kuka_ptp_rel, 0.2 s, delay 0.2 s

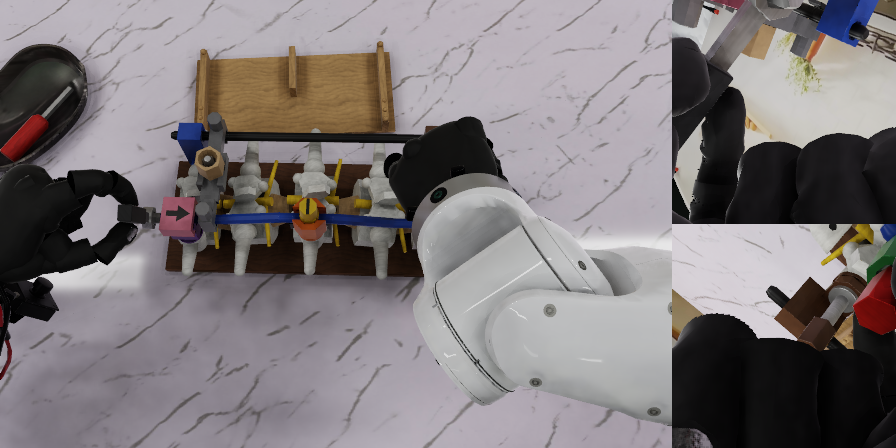R joints -41 -47 4 -123 -73 44 62, 380 -87 135, 0 0 -100, -100 2 0, 12, tips -5 -130 204, -4 -148 196, -24 -125 103, -9 -127 94, 10 -120 89. L joints 101 -42 -66 -81 44 -41 49, 371 200 150, 2 -97 -23, 90 -8 42, 11, tips 3 150 190, 4 160 183, -15 136 94, 0 135 82, 16 127 79. Camera 151 -2 700, 35 2 -93, 0 -100 -2

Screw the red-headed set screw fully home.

R: PTP_REL {A1 -0.04, A2 -0.14, A3 -0.01, A4 -0.20, A5 -0.02, A6 -0.11, A7 -0.08}
R: GRIP(0.0)
L: PTP_REL {A1 0.65, A2 1.71, A3 0.05, A4 -2.36, A5 -5.96, A6 0.98, A7 -5.94}
L: GRIP(0.0)
